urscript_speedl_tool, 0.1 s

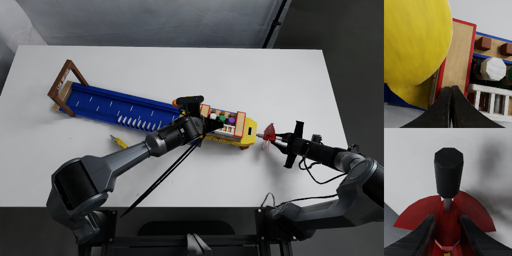R 326 790 286, -55 66 52, -19 50 -84, 23. L 46 716 312, 23 86 45, 97 -24 -5, 0. Camera 851, 2 92 38, 100 -2 0

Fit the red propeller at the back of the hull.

speedl(in_tool([-0.031, -0.003, 0.027, 0.00, 0.00, 0.00]), a=5) # right
rq_move(255) # right
speedl(in_tool([-0.006, -0.002, -0.003, 0.00, -0.05, -0.01]), a=5) # left
rq_move(255) # left
